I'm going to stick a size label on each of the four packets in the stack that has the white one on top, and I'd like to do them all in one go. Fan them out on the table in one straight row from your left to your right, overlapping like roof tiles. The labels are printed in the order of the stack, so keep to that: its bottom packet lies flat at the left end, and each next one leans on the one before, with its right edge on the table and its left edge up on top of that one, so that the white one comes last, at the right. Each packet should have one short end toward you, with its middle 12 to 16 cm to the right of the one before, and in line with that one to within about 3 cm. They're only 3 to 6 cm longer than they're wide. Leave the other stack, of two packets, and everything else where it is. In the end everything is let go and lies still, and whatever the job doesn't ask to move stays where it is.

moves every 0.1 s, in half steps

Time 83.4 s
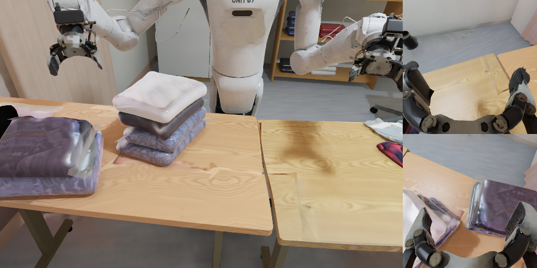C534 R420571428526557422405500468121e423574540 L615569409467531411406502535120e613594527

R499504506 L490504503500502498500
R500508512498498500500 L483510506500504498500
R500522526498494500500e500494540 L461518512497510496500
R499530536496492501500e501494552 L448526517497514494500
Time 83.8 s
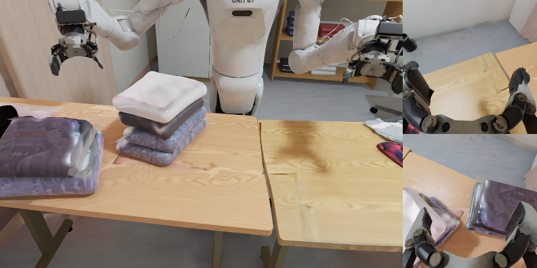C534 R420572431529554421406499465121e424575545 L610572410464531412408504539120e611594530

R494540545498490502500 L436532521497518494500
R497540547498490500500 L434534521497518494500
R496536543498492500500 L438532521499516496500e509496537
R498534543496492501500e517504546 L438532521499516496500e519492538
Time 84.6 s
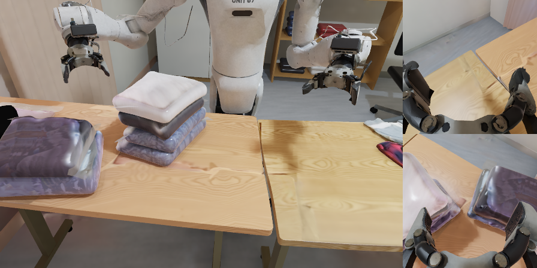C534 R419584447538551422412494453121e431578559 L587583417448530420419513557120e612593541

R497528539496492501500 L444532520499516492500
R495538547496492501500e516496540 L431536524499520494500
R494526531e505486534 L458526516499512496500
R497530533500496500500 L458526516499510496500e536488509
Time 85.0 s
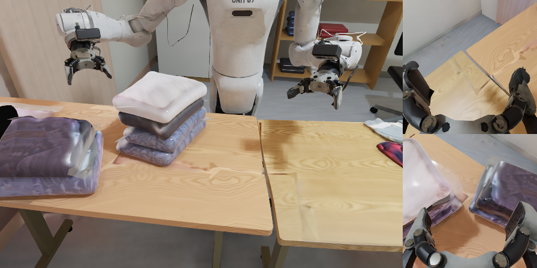C534 R418588453541547422414491450121e432575566 L577588421442531425426517565120e615592544

R499532538498492500500 L446530518497514494500e544486508
R499550553502488502500 L433542526499520492500
R499540538504492501500e469414541 L458528516501512496500
R503540536504494501500 L458526516500510498500
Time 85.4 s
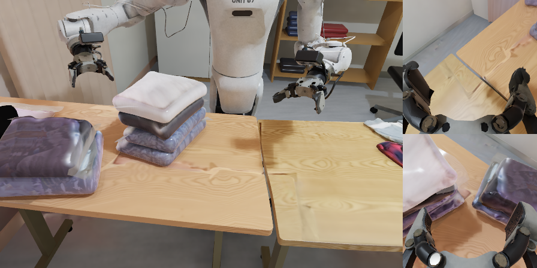C534 R418593460545545423417489445121e426559576 L567593424436532430433521571120e620590544

R505538534500492502500 L448532517497512494500e522494497
R505544538500492500500e494462517 L435540523499516494500e525494492
R504534528 L458528516501510496500
R508534525502496502500 L457524512500508498500
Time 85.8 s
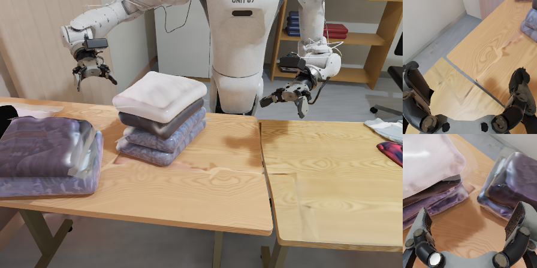C534 R419599465548545425420488442121e425554579 L558599427432534435439523575120e622590544

R512536525498494502500e499488508 L447530513497510496500
R514540526496494499500e497484506 L434538521499512496500
R509532521 L458524514500508498500
R511534519502496500500 L457522512500508500500e503502490
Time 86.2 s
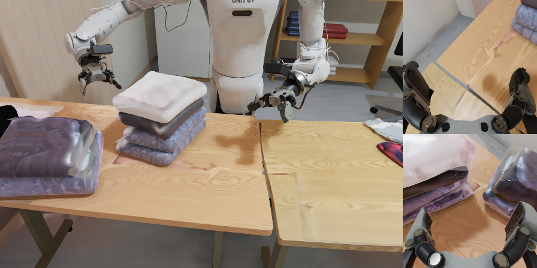C534 R421605469551543426422486439121e425552580 L548605430429535439444526579120e621591543

R515538518500494502500e490480497 L447530513497508496500e498504486
R519544520498494500500e485472494 L436540519499512494500
R515534518 L458526514500508498500
R513536520502496500500 L459524510500506500500
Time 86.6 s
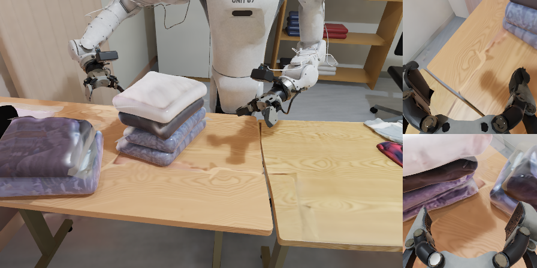C534 R424612472553542427425484436121e423549579 L538611433427536442450528582120e620591540

R515536518498496500500e484476488 L447532513498508498500
R519544522498494500500e480472485 L434538519497512496500
R515534520504494499500 L458524514500508498500
R513536520504496499500 L457522512500506498500
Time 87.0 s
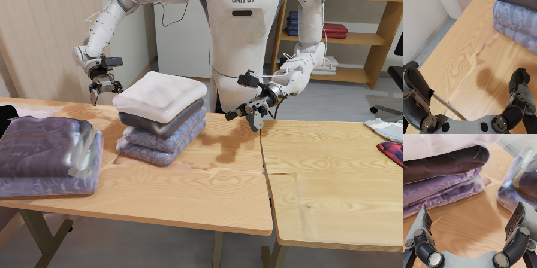C534 R426618474555541428427483434121e421546577 L529617436424537446455530584120e617593538

R514534516500496500500 L451528513500508498500
R515536518498496500500e488494486 L446530518500510498500
R509520507e488492486 L465520509
R510524513502496500500 L471516508500504498500
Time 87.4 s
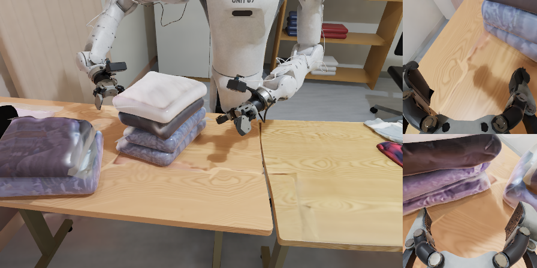C534 R428623476557540428428481433121e420546575 L521621438423538449459531586120e615593536

R510522513 L473516506
R507518509500496500500 L473514506498504500500
R506510503 L477510505
R502510502 L482510504500504498500
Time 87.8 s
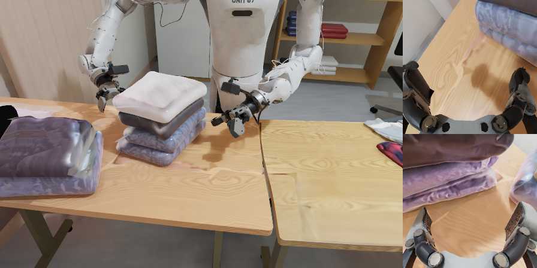C534 R430627479558540429429482431121e419546574 L516624439422538451462532587120e613594534

R502506500 L486506504
R502506500 L490506503
R504506499498498502500 L488506504
R504506501 L486506504500502500500
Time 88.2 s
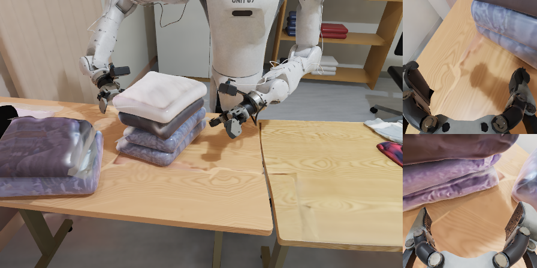C534 R431628479558541430430481431121e419547574 L514626440421539452463532587120e612594533

R502504500 L486506502
L492504501
L496502501
hold
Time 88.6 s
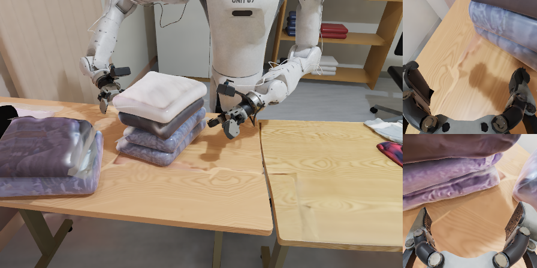C534 R431629479558540430430481431121e419547574 L513626440421539452463532587120e611594533

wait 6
R504508499 L494506503500504500500
R506514499 L490512503
R514528496 L481530509500510498500
R517538492500502500500 L471540512500514500500
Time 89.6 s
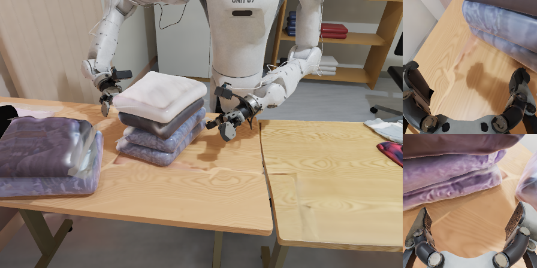C534 R432633479558540429430481431121e419549572 L510630441419538456468533589120e611595530

R521544491 L469546512500514500500
R519540491 L473542512500510498500
R513530494 L481532509500506498500
R513522492 L483524508
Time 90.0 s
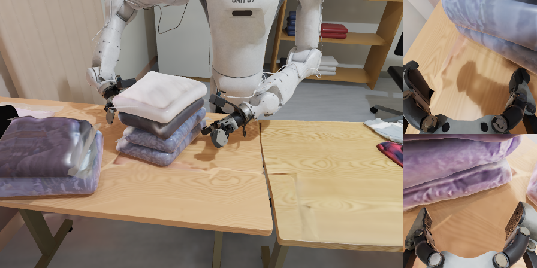C534 R436640477558541429430481431121e419554570 L505637443416539461473533590120e609595526

R513518492 L485520508
R513514494 L485516508502502500500
R510512497 L489512506
R510506497 L490506503
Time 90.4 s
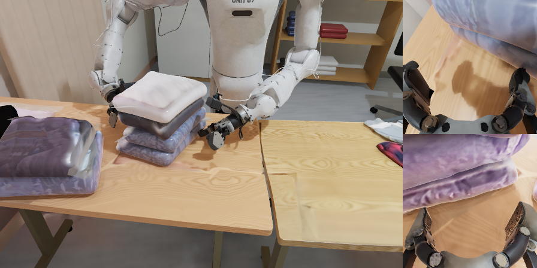C534 R438642476558541429430481431121e420556569 L502640445416539462474533591120e607595525

R509502495 L489504506
R511500494 L487502506
R509498495 L491502505
R510496497 L495500505
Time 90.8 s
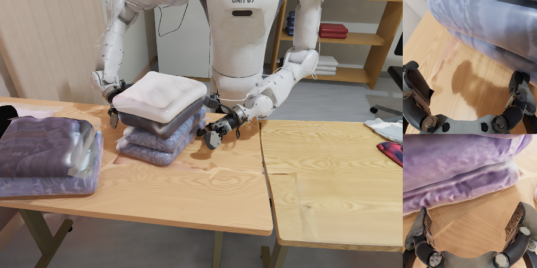C534 R439643475558541429430480431121e420557569 L500640446416539462474533591120e606595525

R514494496 L494498503
R512494496 L494498503
R510496499 L495498505
R508496501 L495496505
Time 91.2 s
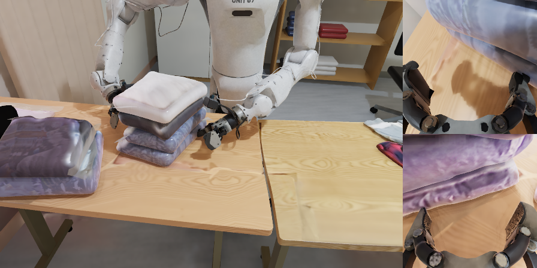C534 R439643475557542429430480432122e420557569 L500641446416539462474533591120e605595526

R508494501 L497496505
R510494501 L497496505
R510496501 L495496505
R510496501 L497498505
R508494501 L497498505
R510490499 L495494505
R512486498 L493490505
R514476498 L489484508
R516468496 L483476510
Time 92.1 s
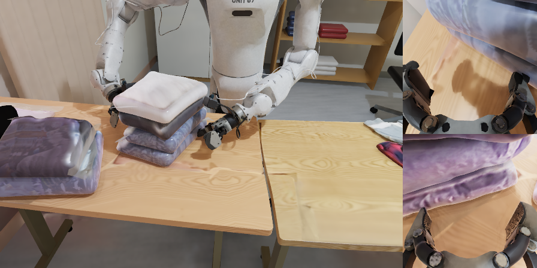C534 R439641475556542429430480432122e420555570 L501640445417541461474534591120e605595526

R516470496 L481474511
R518476497497500494500 L479474511501504506500
R518482497497500494500 L479476511501504506500
R516486500497500494500 L481478511501504506500
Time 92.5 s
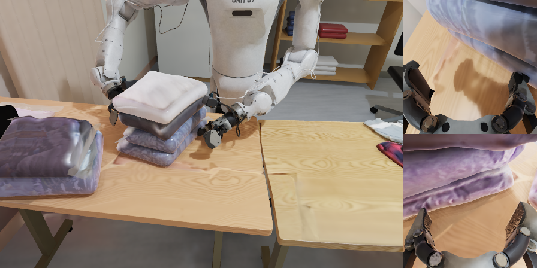C534 R439639475556543429429479432122e420554571 L501639446418542461474534591119e605595526

R516486498497498494500 L481480511499504508500
R516488498497498494500 L481480511499502508500
R516488500497498494500 L481480511501502508500
R516488500497498494500 L481482511501504506500
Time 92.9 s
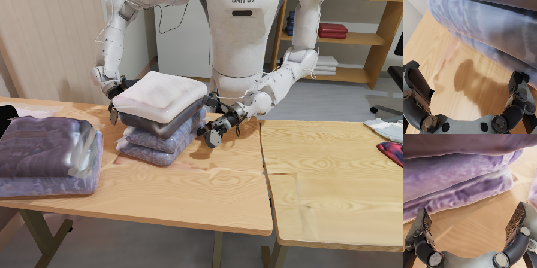C534 R440638474557541428429479432121e420554571 L500639446418541461474534590119e605595527

R514492500 L481480511501504506500
R508500503 L485484508501504506500
R508500503 L485484506501502506500
R506500503 L485484506
R506500503 L485484506
R493504509502502498500 L502500500510498511500
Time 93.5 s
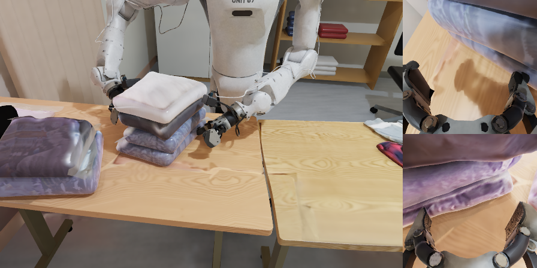C534 R441637474557540428429480432121e420554571 L500639446417540462474532591119e605595527

R480510517502504498500 L519516491520494513500
R482528515 L517524492515494508500
R493544511 L513528492504496501500
R500528500 L506518497
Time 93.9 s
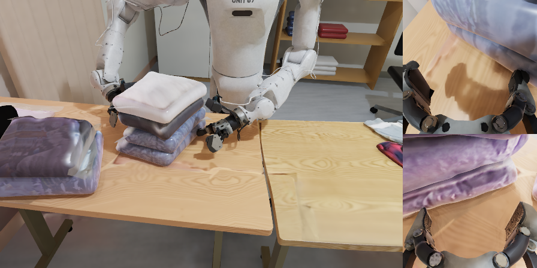C534 R438642477556540428428481433121e420556570 L501642446415538463470523592119e605595527

R505512495 L500510500
R511506492 L492506503
R516502496 L489500506
R518494496 L489496510
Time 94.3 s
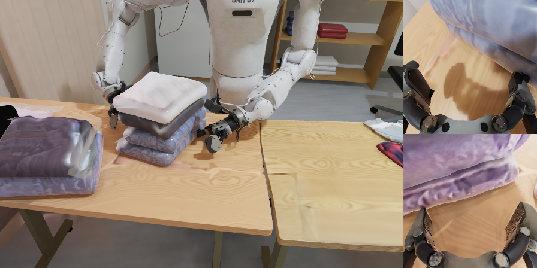C534 R438644475555541428428480433122e421558570 L501643446416539462469524592120e604595527

R522488495 L484488514
R524484497 L478484517
R522478497 L478476517
R523472495497498492500 L478470515
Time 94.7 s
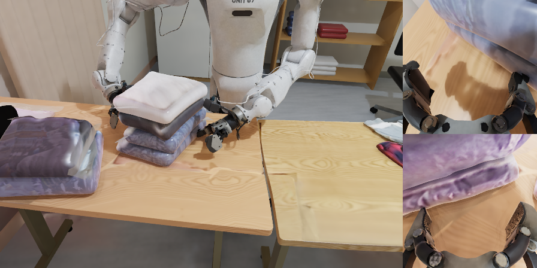C534 R439643475554543428428480434122e421557570 L501642446418541460468525591119e604595528

R522470495497498492500 L476468516501504506500
R522472495497498492500 L476470516501504506500
R522478497497498492500 L476474517503506508500
R522482497497498494500 L476478517503506508500
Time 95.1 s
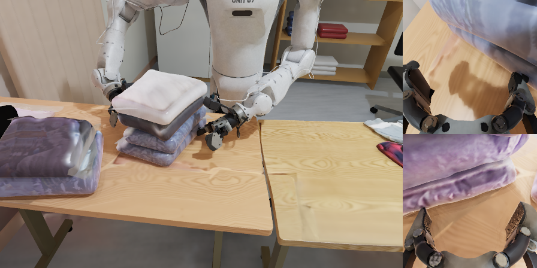C534 R439641475554543428428480434122e421555571 L501641445418542460469525591119e604595528

R522484497497498494500 L476480517501504508500
R522484495495498493500 L476480516501504508500
R520484495495498493500 L476480516501504508500
R520484495497498492500 L474478516501506508500
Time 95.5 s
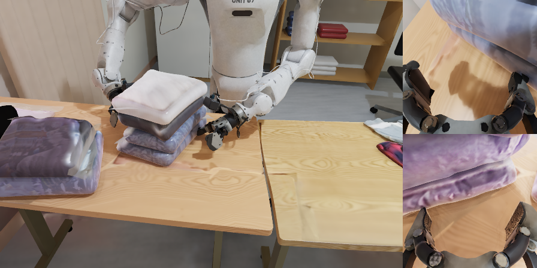C534 R439641475554543428428480434121e421555571 L501641446418542460468525591119e604595528

R519484493497498492500 L474478516501506508500
R519484493495498493500 L476480516501506508500
R519484493495498495500 L476480517501504508500
R519482493495498495500 L476480517501504508500
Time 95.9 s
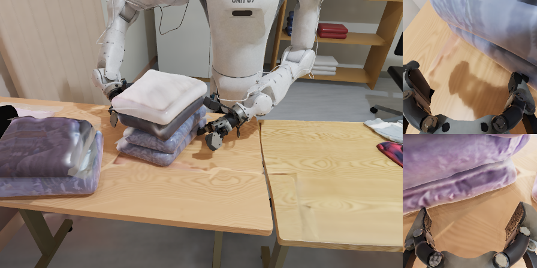C534 R439642476554543428428480434121e421555571 L501641445418542460468525591119e604595528

R519482493497498494500 L476480517501504508500
R519482493497498492500 L476480516501506508500
R520484495495498493500 L476480516501506508500
R520484495495498493500 L476480517501506508500
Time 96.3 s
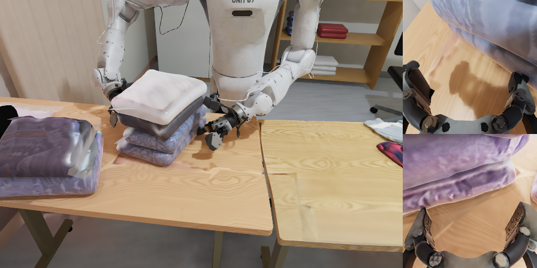C534 R439641475554543428428480434121e421555571 L501640445418542460468525591119e604595528

R519484493497498492500 L476482517501504508500
R519484493497498492500 L476482517501504508500
R519484493497498494500 L476482517501504508500
R519484493495498495500 L476482517501506508500
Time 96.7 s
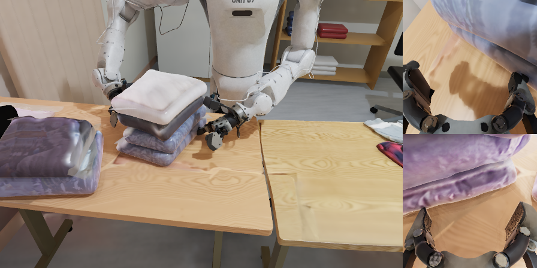C534 R439642476554543428428480434121e421555571 L501640445418541460468525591119e604595529

R519482493495498493500 L476482517501506506500
R519482493495498493500 L476482517501506506500
R519482493495498493500 L476482517501506506500
R519484493497498492500 L476482517501506508500
R519484493497498492500 L476482517501506508500
R525484492497498494500 L482480517501504506500
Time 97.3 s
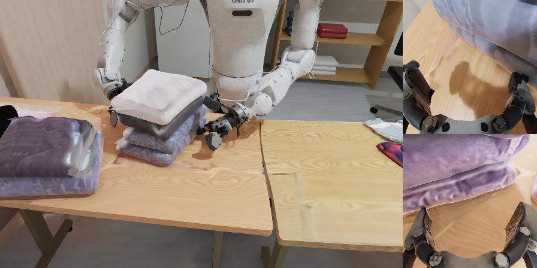C534 R439642476554543428428480434121e421555571 L501640445418541460468525591119e604595529

R533484491495498495500 L490480518501504506500
R547482489495496493500 L507478519501504508500
R557484492497494492500 L517478520501502508500
R569482488497492492500 L529480520501500508500
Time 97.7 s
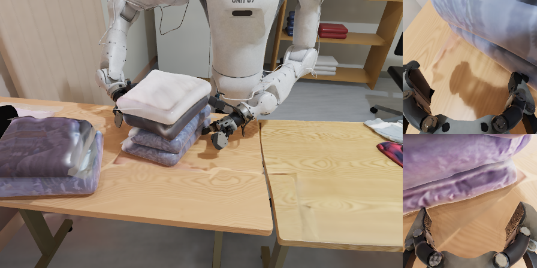C534 R444642475555544429429480432121e421556572 L507640446419542459467526591118e608595531

R576482483495492493500 L537480521501498508500
R582480482495492493500 L545480522501498508500
R584480482495492493500 L547480522501498508500
R586478482493492493500 L549480519501498508500
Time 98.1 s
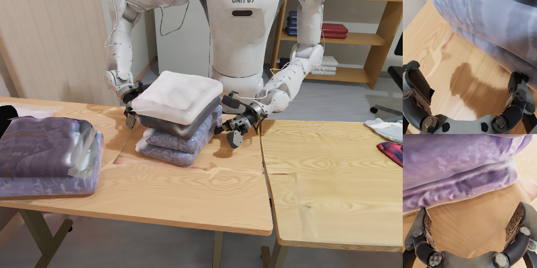C534 R456642474558544432432480429121e422558572 L520640447421542455463526589118e616593537

R589478483495492493500 L549482521501498508500
R589478483495490493500 L549482521501498508500
R587476484495490493500 L549482519501498508500
R587476484495492493500 L547482520501498510500
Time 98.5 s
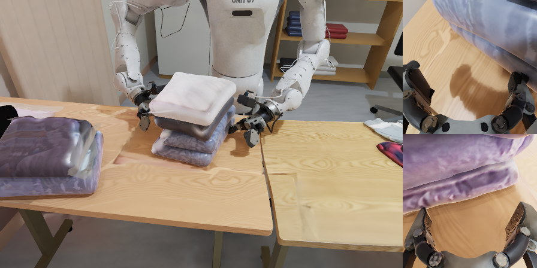C534 R469642472562544435436480426121e424561571 L534640448423542451459525587118e624590542

R587476484495492493500 L549482519501498508500
R589476483495492491500 L549484519501498508500
R589476483495492491500 L549482517499498508500
R589476483495492493500 L549484517501498508500
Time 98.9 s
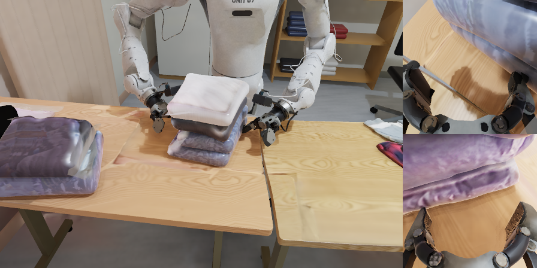C534 R482643470565544438440480423122e427566570 L548640450425541448455525585118e631585547

R589474483495492493500 L549484517501498506500
R589474483497492490500 L549484517499498506500
R589474485497492490500 L549484517499496508500
R589474485495492491500 L549486517501496508500
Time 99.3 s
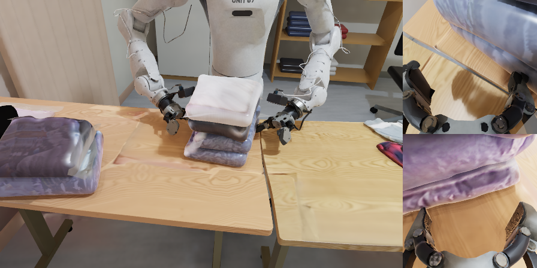C534 R495643468567544441443480420122e430573568 L562640451428541444450525583118e637580551

R591472485495492491500 L549486517501498506500
R591472487497492490500 L549486515501498506500
R591472487497492490500 L551486515501498506500
R591472487497492490500 L551488515499498506500
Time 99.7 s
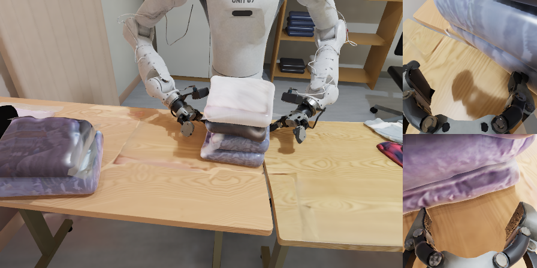C534 R508643466570545444447480418122e435579565 L576639452430541441447525581118e642575554

R591472487497492490500 L551490515499498506500
R591472487497490490500 L551492515501496506500
R593472487496490488500 L551492515501496506500
R591472487496492488500 L551494515501496506500
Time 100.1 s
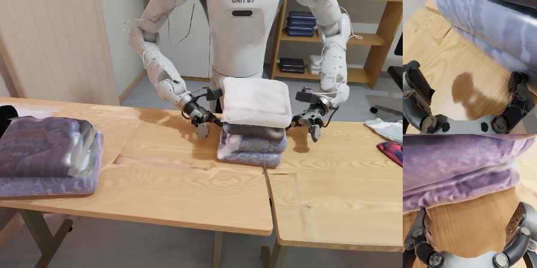C534 R521643464573544448451480415122e442585561 L589639453433540438443526578118e646570557

R591474489497492490500 L551494515501498506500
R593474489497492490500 L551494515501498506500
R593472489497492490500 L551494515501498504500
R592472491497492490500e536528469 L550494513501496504500
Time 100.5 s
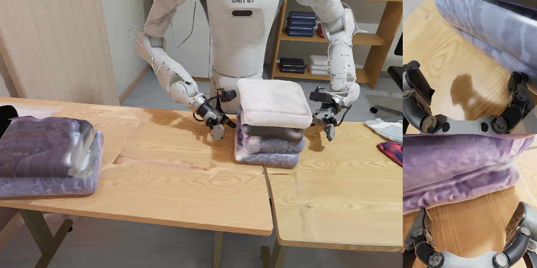C534 R534643462575544451455479413122e449591557 L603640455436541435439526575118e649566558

R594472491499492490500e538526466 L550494513501496506500
R594474493499490490500 L550492513501498506500
R594472493498490488500 L550492511501498506500
R594472493499492490500 L550490509501498506500
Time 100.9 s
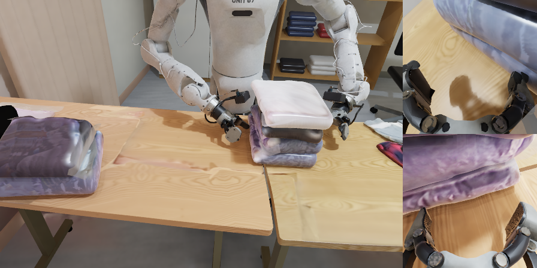C534 R546643461577544454459480411122e455595552 L615640456439541432436525573118e651563559

R594474493499492490500 L550492509501496506500
R590472493499492490500 L546490508499498506500
R582470496499492490500 L538492509499498504500
R563468499497494490500 L519494507
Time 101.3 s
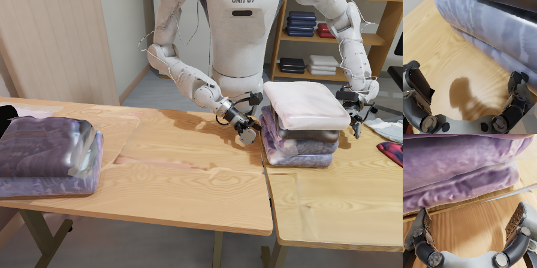C534 R559643459579544457462480410122e463598546 L628640457442540429433525570118e653561558

R555470500497494490500 L511496507
R554472498499494490500 L509496505501502506500
R548470499499496490500 L504496501
R540470500499498490500 L496496501
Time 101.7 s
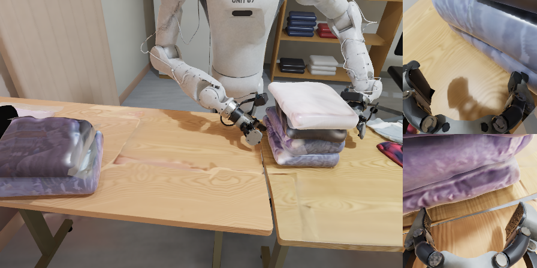C534 R563643458580544459464480409122e466599544 L632641458443541429432524569118e654561557

R537476503499496490500 L494496499
R533482503499496490500 L490502501
R527484502499498490500 L486508502
R525480503499498490500 L484508504
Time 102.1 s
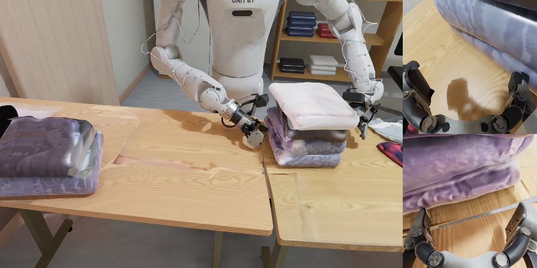C534 R565644458580543459464480409122e467599543 L634641458442539429432524569119e654561556

R521484503499498492500 L486510504
R519488503499498492500 L489512506
R515492504499498494500 L491514507
R512496502 L493512507
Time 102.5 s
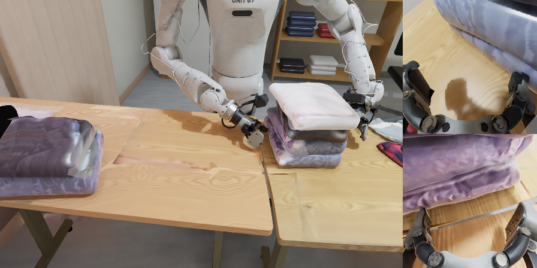C534 R565644458581541459464480409122e467599543 L634642457441538428432524569119e654562555

R513494504 L491512507
R513494504 L491510507
R511494505 L491508507
R511494505 L491506509
R511494505 L491506509
R513494504 L491506507
R513494504 L491506507
R511494505 L491506507
R503492506 L497504508
R493492505 L505504507
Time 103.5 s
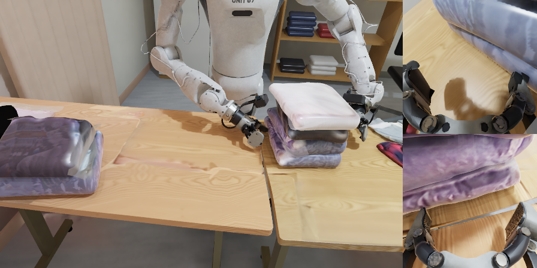C534 R565644458582541460465480409122e466599542 L634642457441538429432524569119e654563555

R482482499501500494500 L516498502
R469478492501500494500 L527492490502502502500
R481462478503502490500 L526478470503502504500
R499450466504502485500 L520472457505504507500
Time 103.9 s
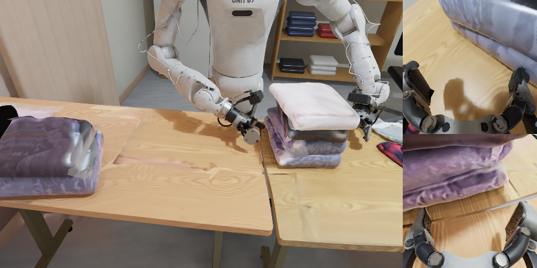C534 R561638455584536460463484408121e464599542 L637641456438538432433519572119e655562552

R508458471503502490500 L513476466
R511454464501502490500 L509478466503502504500
R517446461502500486500 L507476463505504507500
R514446458502502486500 L508474458503504506500
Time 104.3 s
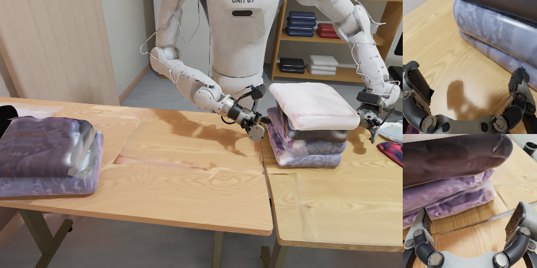C534 R563629448587530460462489408121e467599538 L637636449434537434434513574119e657562547

R517454461502502488500 L503476461503504506500
R523454464502500486500 L497478466503504506500
R528464472501500490500 L490482473
R528482484 L484490484e512484488
